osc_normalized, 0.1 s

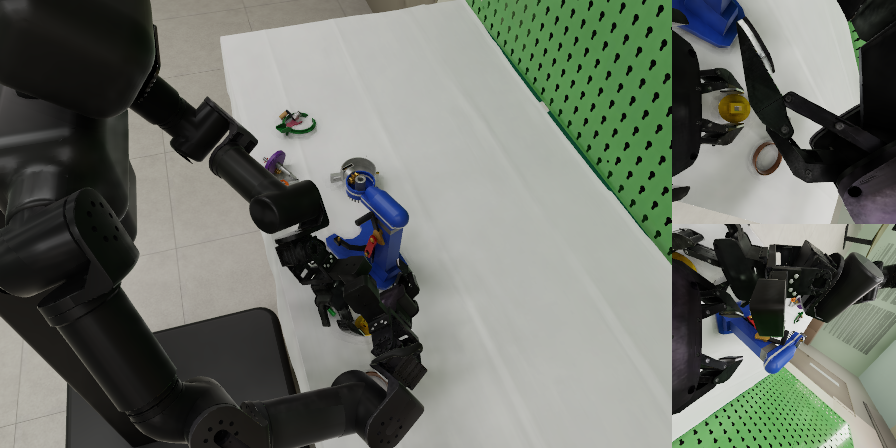R 471 -130 162, 21 94 -28, 83 -3 55, 60. L 424 -159 33, 50 -47 -72, -68 -73 0, 47. Camera 242 -662 1050, 14 60 -79, 97 -23 0

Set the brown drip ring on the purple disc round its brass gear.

[0.000, 0.000, 0.000, 0.000, 0.000, 0.000, -0.14, 0.000, 0.004, -0.008, 0.006, -0.004, -0.003, 0.32]
